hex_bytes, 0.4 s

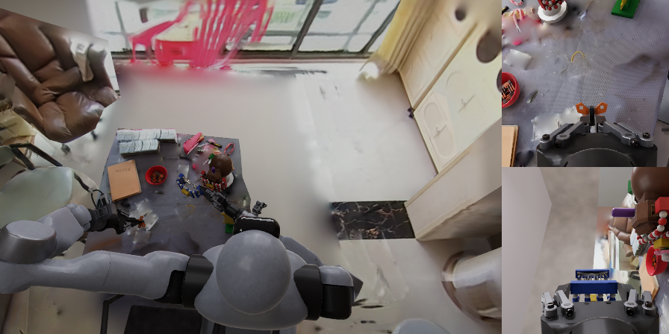R -185 1046 522, -83 -7 56, -1 99 10, 71. L -444 1119 415, 34 89 29, 37 16 -91, 8. Camera 1291, 1 86 52, 100 -1 0

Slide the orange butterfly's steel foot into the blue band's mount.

83980C7A47DC8909C2642A487F67DD8829116EFFFF
